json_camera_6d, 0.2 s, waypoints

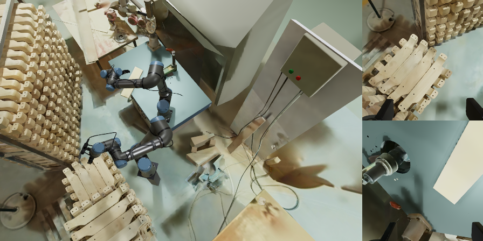R -555 -483 2250, 43 -21 88, -87 15 47, 88. L -689 270 1723, -48 27 83, 25 -87 42, 88. Camera 2233, 0 -40 -92
{"right": {"position": [-0.555, -0.483, 2.250], "rotation": [0.227, 0.966, 0.125, -0.873, 0.145, 0.465], "gripper": 0.088}, "left": {"position": [-0.689, 0.270, 1.723], "rotation": [-0.842, -0.409, -0.353, 0.245, -0.872, 0.423], "gripper": 0.088}}

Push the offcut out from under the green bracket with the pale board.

{"right": {"position": [-0.568, -0.463, 2.213], "rotation": [0.326, 0.932, 0.157, -0.839, 0.209, 0.502], "gripper": 0.087}, "left": {"position": [-0.689, 0.270, 1.723], "rotation": [-0.842, -0.409, -0.353, 0.245, -0.872, 0.423], "gripper": 0.088}}
